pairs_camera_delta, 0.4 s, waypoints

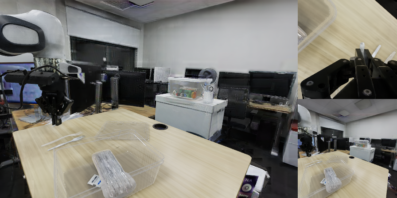R -329 80 514, -4 98 22, -99 -8 14, 9. Camera 353, 5 -97 -22

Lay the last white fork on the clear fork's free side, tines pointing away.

position x=-113 y=+47 z=+106 rotation rx=-1.0 ry=+22.9 rz=+5.4 grip=-9
